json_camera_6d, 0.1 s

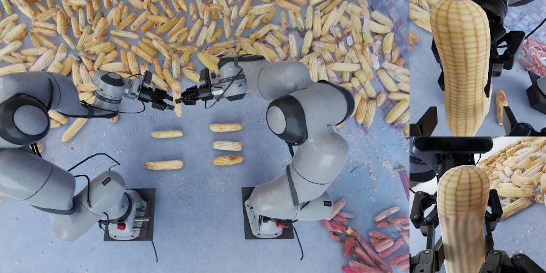R -127 -185 1001, -96 15 23, 8 -66 75, 46. L -152 -160 1013, 90 27 35, 9 65 -75, 77. Camera 1165, 0 -32 -95
{"right": {"position": [-0.127, -0.185, 1.001], "rotation": [-0.268, -0.734, -0.624, 0.076, -0.661, 0.746], "gripper": 0.046}, "left": {"position": [-0.152, -0.160, 1.013], "rotation": [0.432, -0.709, -0.558, 0.095, 0.651, -0.753], "gripper": 0.077}}

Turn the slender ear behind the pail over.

{"right": {"position": [-0.125, -0.183, 1.001], "rotation": [-0.270, -0.738, -0.619, 0.082, -0.658, 0.749], "gripper": 0.006}, "left": {"position": [-0.118, -0.148, 1.031], "rotation": [0.430, -0.704, -0.564, 0.095, 0.657, -0.748], "gripper": 0.078}}
